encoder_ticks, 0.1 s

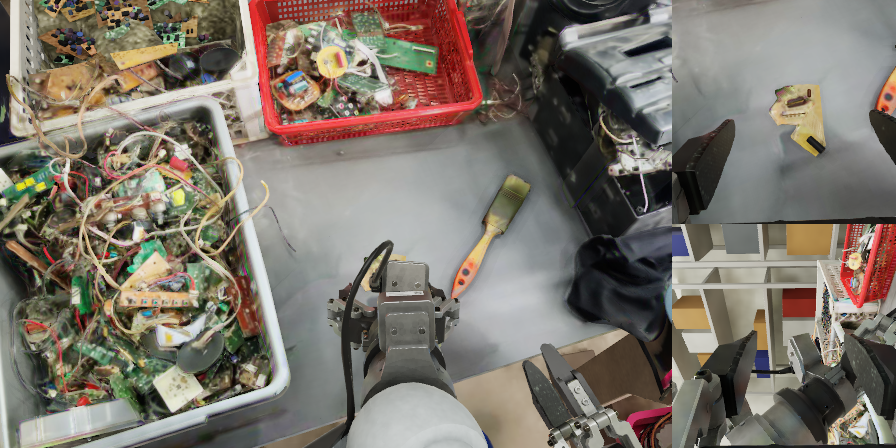R joints -96 59 16 123 108 13 -11, 428 -154 248, 96 28 0, 0 0 -100, 58. L joints 12 -73 48 -92 -95 21 -69, 560 -61 105, 63 -11 -77, -17 -98 0, 82. Camera 336 35 825, 40 -7 -92, -18 -98 0
953,2718,2234,3448,3282,2197,1923,58,2189,1214,2591,997,970,2291,1268,82

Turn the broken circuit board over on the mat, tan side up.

done
